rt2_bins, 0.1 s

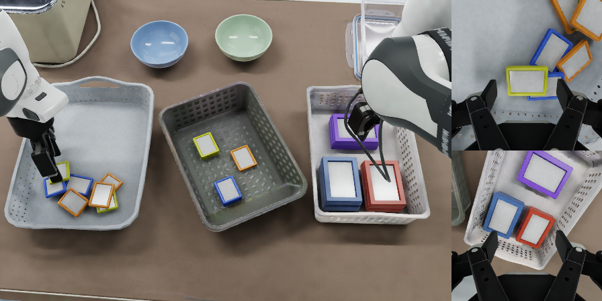R 453 -237 170, 0 0 -100, 47 -88 0, 77. L 400 386 31, -28 -10 -95, -88 -36 30, 75. Camera 11 -2 858, 48 4 -88, 8 -100 -1

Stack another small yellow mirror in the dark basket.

0 128 128 128 128 128 128 31 128 128 128 128 128 128 35
